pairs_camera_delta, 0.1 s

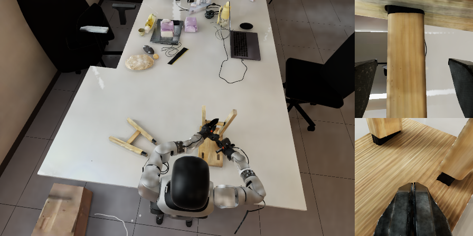R 224 131 1123, -50 -47 73, 85 -44 30, 0. L 211 28 1078, 71 -52 49, -6 64 77, 54. Camera 1057, 3 -52 -86

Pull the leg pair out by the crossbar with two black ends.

R: position x=+3 y=+27 z=+14 rotation rx=-5.3 ry=+1.3 rz=-0.6 | L: position x=+0 y=-2 z=+0 rotation rx=-0.4 ry=+0.2 rz=-0.1 grip=+1
